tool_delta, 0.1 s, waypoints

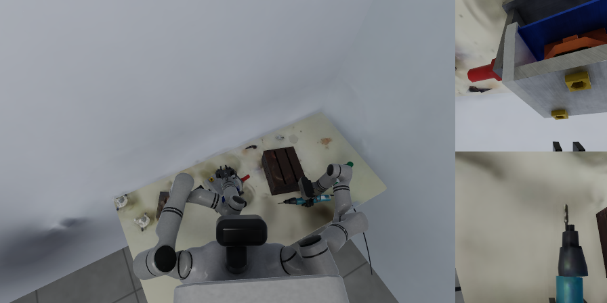R 403 1221 499, -18 98 0, -13 -2 99, 30. L 0 1092 612, -13 55 82, -98 7 -20, 20. Camera 1287, 1 84 54, 100 -2 0

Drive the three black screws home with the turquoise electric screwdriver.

R519507477492498487470 L503506495496505489501
